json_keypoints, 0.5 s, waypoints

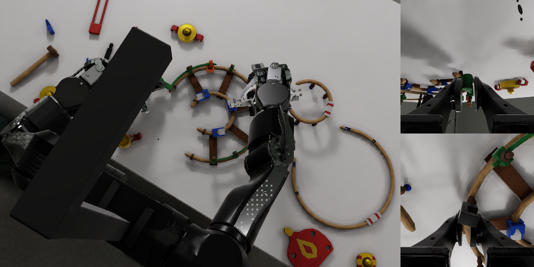R 385 -76 22, 1 -2 -100, -62 78 -2, 10. L 305 187 40, 51 -43 -74, 64 77 0, 17. Camera 38 -107 1193, 18 11 -98, 53 -85 0
{"right": {"points": [384.1, -73.0, 141.7, 394.7, -87.6, 22.1, 375.9, -64.1, 21.4]}, "left": {"points": [243.9, 238.8, 129.4, 317.4, 201.2, 40.3, 293.5, 172.7, 40.4]}}

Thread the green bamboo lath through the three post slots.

{"right": {"points": [381.3, -72.6, 137.7, 387.5, -81.4, 17.8, 374.8, -66.0, 17.7]}, "left": {"points": [267.6, 241.2, 131.4, 339.7, 197.5, 44.3, 316.2, 172.4, 44.2]}}
